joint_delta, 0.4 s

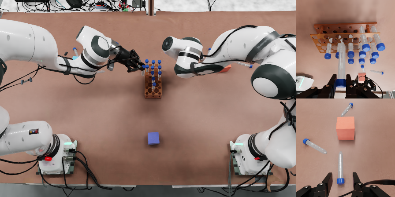R joints 41 30 0 -111 -37 115 145, 481 -275 86, 13 -62 -78, -98 -18 -1, 42. L joints 10 16 -54 -131 -65 154 -70, 406 59 199, -5 -71 -70, 100 -7 -1, 20. Camera -91 18 1045, 35 1 -94, 0 -100 -1

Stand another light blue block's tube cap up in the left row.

R545573468560485471499499 L511532477525416533568480
